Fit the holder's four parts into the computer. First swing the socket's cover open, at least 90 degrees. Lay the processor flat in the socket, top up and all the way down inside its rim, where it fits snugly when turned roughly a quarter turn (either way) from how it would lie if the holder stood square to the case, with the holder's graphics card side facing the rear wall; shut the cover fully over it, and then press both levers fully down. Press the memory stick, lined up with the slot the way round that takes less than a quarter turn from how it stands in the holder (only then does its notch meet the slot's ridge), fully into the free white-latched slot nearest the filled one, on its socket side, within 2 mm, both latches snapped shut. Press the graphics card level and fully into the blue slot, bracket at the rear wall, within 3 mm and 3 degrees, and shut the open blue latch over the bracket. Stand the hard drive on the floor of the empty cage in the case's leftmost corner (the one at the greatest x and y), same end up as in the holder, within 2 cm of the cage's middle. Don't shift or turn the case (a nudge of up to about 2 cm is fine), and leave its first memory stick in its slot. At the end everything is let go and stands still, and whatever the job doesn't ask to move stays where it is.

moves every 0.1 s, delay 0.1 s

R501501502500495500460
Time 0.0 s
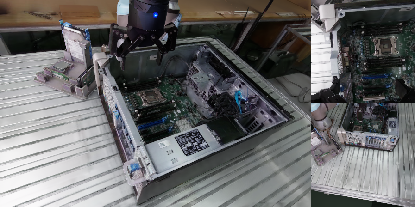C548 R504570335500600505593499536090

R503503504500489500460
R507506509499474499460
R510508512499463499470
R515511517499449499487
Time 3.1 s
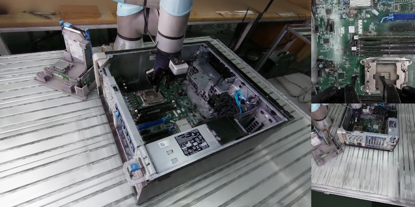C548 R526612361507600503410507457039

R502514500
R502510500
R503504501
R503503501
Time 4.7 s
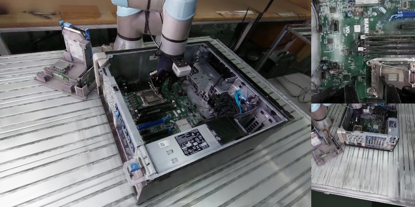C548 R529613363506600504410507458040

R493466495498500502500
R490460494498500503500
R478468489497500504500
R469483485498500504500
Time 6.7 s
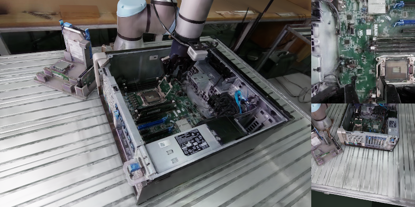C548 R535602366501600500409501458040

hold
hold
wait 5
R499494499500502501506
R498489497500505501506
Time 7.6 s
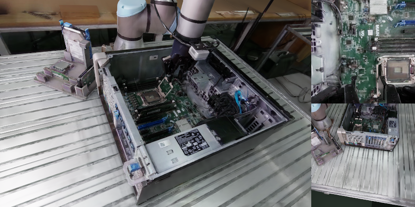C548 R536601366501600500409501459040

R496474494500511500506
R495463492501517499500
R490446489501525498500
R486439488501530499500
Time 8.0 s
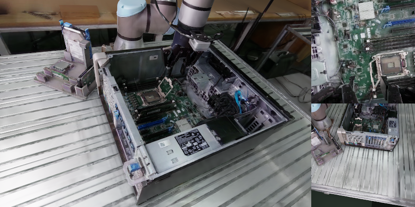C548 R534591364501600501404501474046

R470446491501535499500
R458459495502537499500
R439479500502538498500
R431490503501537498500
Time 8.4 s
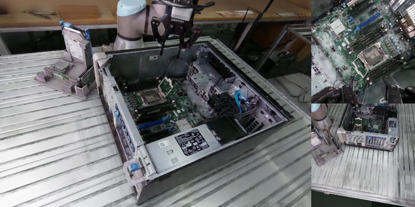C548 R522573361502600502402502518046

R425500507501537498500
R426502509501537498500
R426502515502537498500
R427502520502538498500
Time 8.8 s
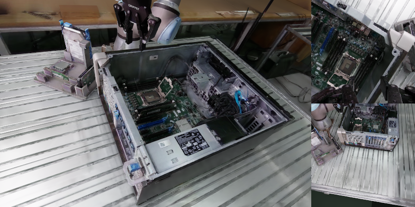C548 R495571363505600501421504561046

R431501529502539498500
R433502534502540498500
R438502543502539498500
R442502547502538498500
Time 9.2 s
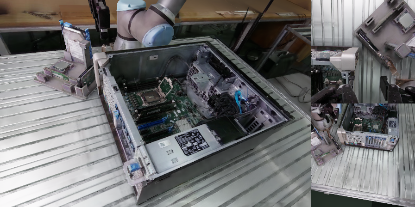C548 R467571376509600500466503594046

R447501552501537499500
R449501553501536499500
R456501548501532499500
R462501542501528498500
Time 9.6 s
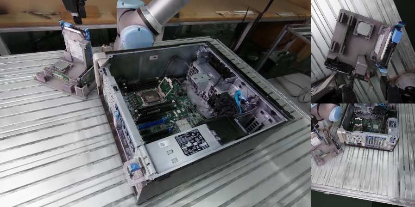C548 R450571392509600498506502600046

R473507531501521499500
R478513524501516499500
R489516512501508500500
R495515506500504499500
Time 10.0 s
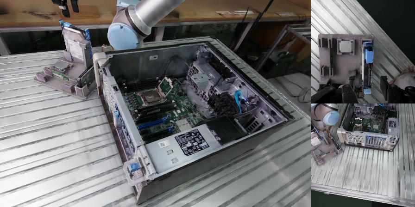C548 R440574403509600497532500595046

R500509501
R499505501
R499502500
hold
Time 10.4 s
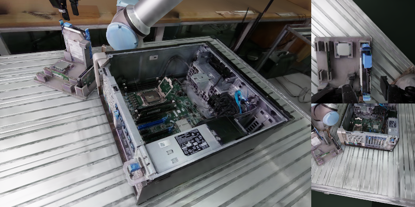C548 R439577404510599496533500594046

hold
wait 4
R502506499
R503511498
R503521498
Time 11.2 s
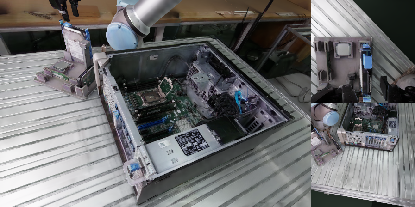C548 R439578404510599496534500594046

R502527499
R502526499
R501520499
R500512499
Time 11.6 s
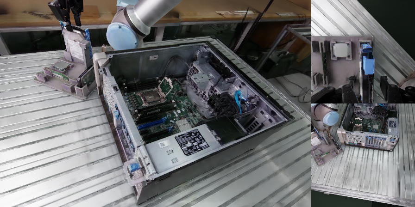C548 R440587404510599496534500594046

R500508500
R501503500
R501502500
hold
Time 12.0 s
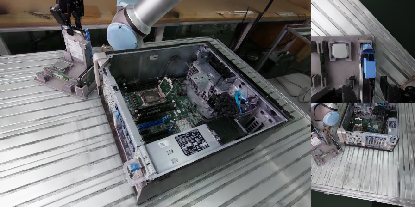C548 R440590404510599496534500594046

hold
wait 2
R500499500500501500460
R500499500500501500460
R500499500500501500460
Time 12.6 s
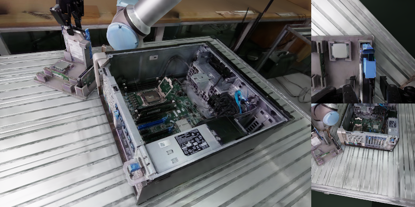C548 R440590404510599496534500594035

R499499500500500500474
R499499500500500500475
R499499500500500500475
R500496500500500501475
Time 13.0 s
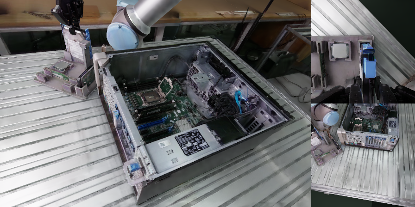C548 R440590404510599496534500594025

R500493500
R500485500
R499478500
R499472500
R499470500
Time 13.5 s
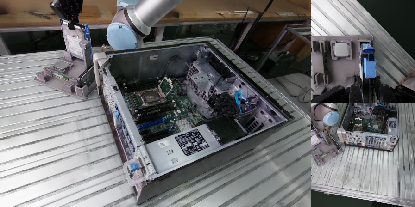C548 R440584404510599496534500594025

R500477500
R500484500
R500494500
R499496500
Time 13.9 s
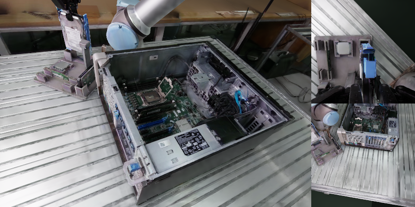C548 R440576404509599496534500594025

hold
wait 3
R500493500
R500486500
R500467500
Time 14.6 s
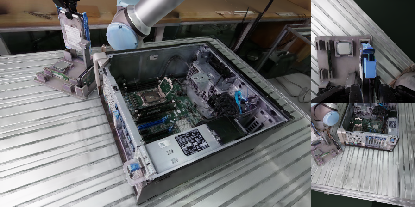C548 R440575404509599496534500594025

R500453500
R502437498
R505431495500499500490
R516439483500497500490
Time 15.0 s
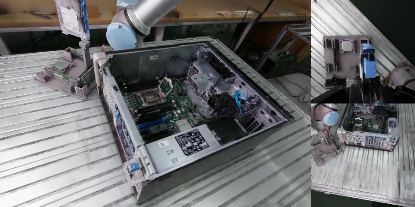C548 R440557403509599496534500594025

R527452472500495500490
R542475457500493499490
R549487450500491500490
R556498446500490499490
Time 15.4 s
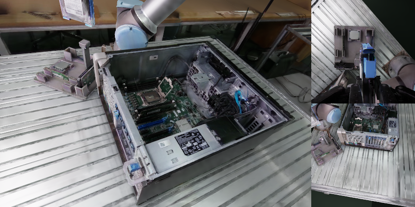C548 R454541389510599497527500596025

R556498447500490500490
R559500449500491500490
R560500450500490500490
R563500454500490500490
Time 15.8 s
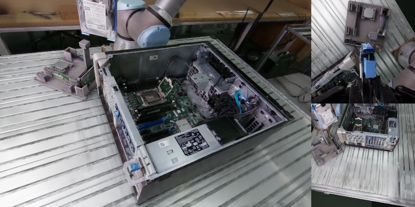C548 R473540373510599498516500599025

R564500456500490500490
R567500460500490501490
R568500461500490500490
R570500464500490500490
